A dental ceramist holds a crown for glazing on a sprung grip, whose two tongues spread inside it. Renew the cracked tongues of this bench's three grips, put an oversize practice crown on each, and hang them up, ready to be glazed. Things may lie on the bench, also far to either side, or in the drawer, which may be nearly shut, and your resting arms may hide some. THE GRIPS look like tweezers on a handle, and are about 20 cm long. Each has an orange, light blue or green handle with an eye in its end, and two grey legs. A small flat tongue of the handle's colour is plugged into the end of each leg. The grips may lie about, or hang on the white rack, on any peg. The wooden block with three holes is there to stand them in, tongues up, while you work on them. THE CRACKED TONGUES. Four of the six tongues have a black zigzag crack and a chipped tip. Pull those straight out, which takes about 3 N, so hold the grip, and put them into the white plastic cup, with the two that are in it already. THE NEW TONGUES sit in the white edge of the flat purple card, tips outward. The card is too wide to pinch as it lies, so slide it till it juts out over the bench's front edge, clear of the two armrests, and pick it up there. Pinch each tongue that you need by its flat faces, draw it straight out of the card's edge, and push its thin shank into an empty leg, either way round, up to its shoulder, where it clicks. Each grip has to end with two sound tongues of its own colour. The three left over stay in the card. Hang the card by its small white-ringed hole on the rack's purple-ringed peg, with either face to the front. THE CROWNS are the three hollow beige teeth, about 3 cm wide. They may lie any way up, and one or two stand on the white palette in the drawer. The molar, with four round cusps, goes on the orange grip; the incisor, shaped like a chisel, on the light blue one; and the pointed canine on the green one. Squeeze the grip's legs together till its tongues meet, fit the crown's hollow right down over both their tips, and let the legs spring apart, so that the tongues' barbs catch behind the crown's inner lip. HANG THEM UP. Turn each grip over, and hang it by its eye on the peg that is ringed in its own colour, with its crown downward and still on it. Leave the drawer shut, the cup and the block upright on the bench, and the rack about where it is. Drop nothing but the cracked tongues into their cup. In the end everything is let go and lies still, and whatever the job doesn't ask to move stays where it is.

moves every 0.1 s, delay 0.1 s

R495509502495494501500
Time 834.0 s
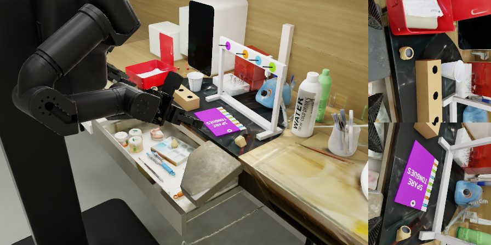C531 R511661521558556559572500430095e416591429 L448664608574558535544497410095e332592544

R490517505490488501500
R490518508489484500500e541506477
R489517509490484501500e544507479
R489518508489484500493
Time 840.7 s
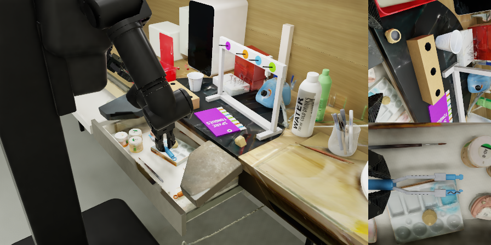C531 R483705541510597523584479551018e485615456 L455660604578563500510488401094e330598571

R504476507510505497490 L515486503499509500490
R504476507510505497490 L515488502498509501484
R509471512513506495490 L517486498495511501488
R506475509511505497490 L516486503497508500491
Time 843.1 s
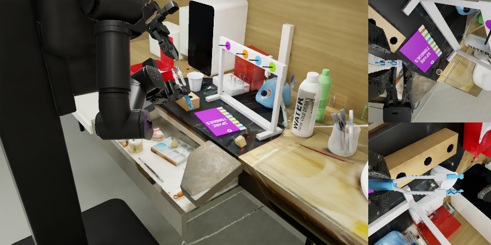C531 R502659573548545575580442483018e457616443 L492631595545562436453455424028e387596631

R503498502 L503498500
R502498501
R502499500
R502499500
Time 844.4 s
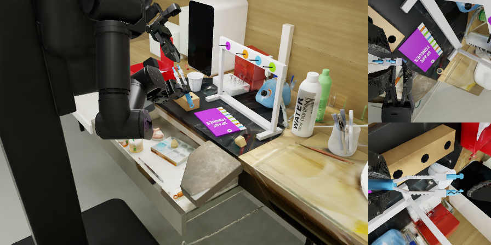C531 R503659574548544575580442483018e457616444 L493634593545562436453456424025e389597630

L502507493499500501489e500497502
L502506495500500500495e500495504
L501505497
L501505495
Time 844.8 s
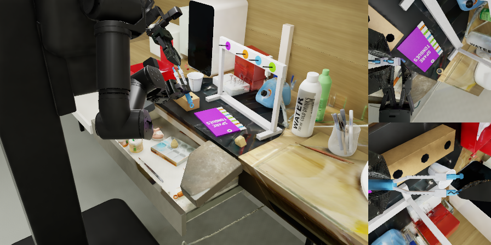C531 R503659574549544575580442483018e457616444 L495636591545562436453455424014e389598630

L502505494
L501504496499500501495
L500502498500500501495
hold
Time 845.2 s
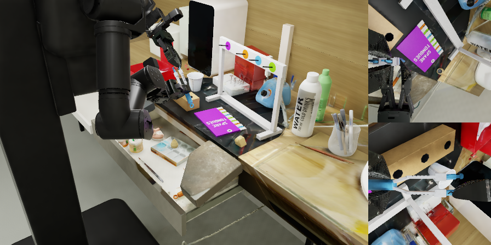C531 R503659574549544575580442483018e457616444 L495638589545562436454455424009e390598630

hold
hold
hold
hold
L499499500499500500493
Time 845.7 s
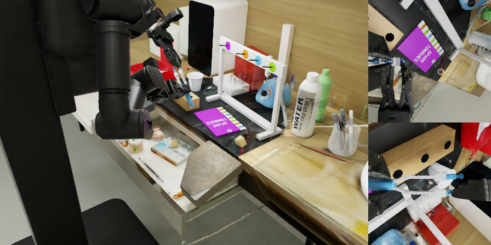C531 R503659574549544575580442483018e457616444 L495638589545562436453455424006e390598630

L500499500499500500493
hold
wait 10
L498497503
L496494506
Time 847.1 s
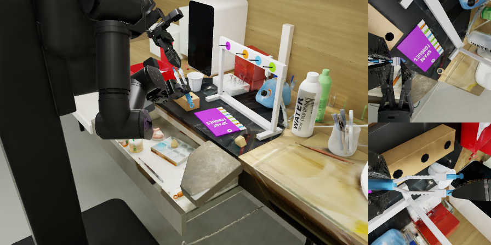C531 R503658574548544576580442482018e457616444 L495637589545562435453454424004e389597630

L493488512
R501502498 L492485515
L495488515
L498493513502500500497e496486509
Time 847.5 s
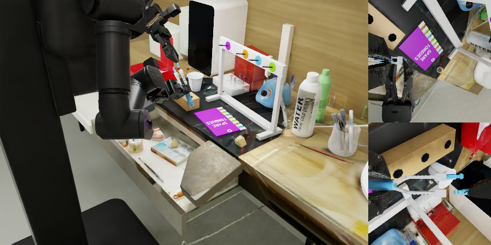C531 R503659574549544575580442482018e457616444 L492632594545561435453454425004e388594632

L504502516503499501497e502487509
L509510520505499502497
L513516522505499503497
L515518522505499503497
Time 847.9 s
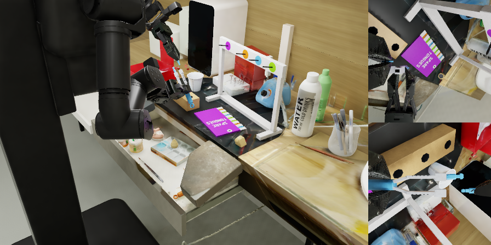C531 R503659574549544575580442482018e457616444 L495635602544565439455457422004e390591635

L516519523505498503497
L516519523505498503497
R499500501496496493490 L516518523506499503497
R499500503493492487490 L516518523506499503497
